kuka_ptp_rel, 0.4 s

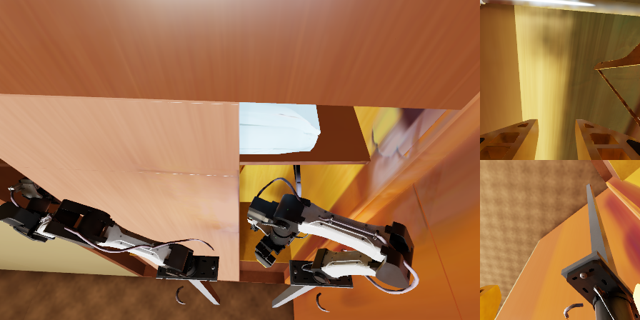R joints 66 69 57 -79 -8 16, 47 -61 147, -15 4 -99, 76 -64 -14, 94. L joints 80 142 97 42 82 -2, 252 733 161, 100 -3 -1, -3 -100 9, 25. Camera -171 42 985, 54 2 -84, 5 -100 0

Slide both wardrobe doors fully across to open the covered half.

L: PTP_REL {A1 -0.74, A2 -8.84, A3 -16.70, A4 7.27, A5 -4.80, A6 2.04}
L: GRIP(49.7)
